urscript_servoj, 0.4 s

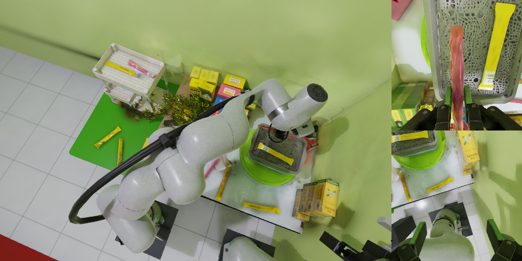R joints -14 -75 -10 -138 -9 79 -4, 149 -369 506, 25 -7 -97, -26 -96 0, 91. L joints -27 33 -18 -78 10 110 49, 545 -209 244, 0 0 -100, -100 4 0, 21. Camera 107 26 1134, 33 12 -93, 34 -94 0
servoj([-0.2467, -1.3049, -0.1686, -2.4057, -0.1506, 1.3736, -0.0634]) # right
rq_move(0) # right
servoj([-0.4638, 0.5700, -0.3139, -1.3690, 0.1786, 1.9142, 0.8539]) # left
rq_move(195) # left

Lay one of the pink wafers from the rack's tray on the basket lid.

servoj([-0.5327, 0.7103, -0.3119, -1.2244, 0.2122, 1.9058, 0.8076]) # left
rq_move(196) # left
